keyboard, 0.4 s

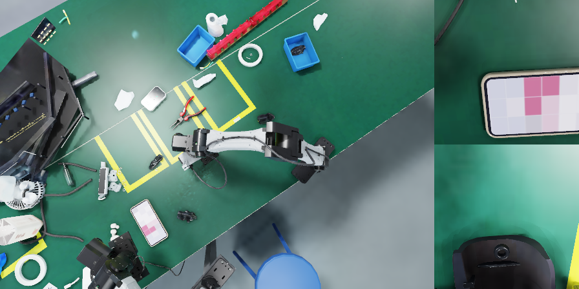R -37 1012 123, 0 100 1, -59 -1 81, 61. L -261 872 -233, -8 100 -5, -49 0 87, 97. Camera 1025, 1 99 15, 100 -1 0

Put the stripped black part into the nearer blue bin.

R> a1 r1 x40 L> x1
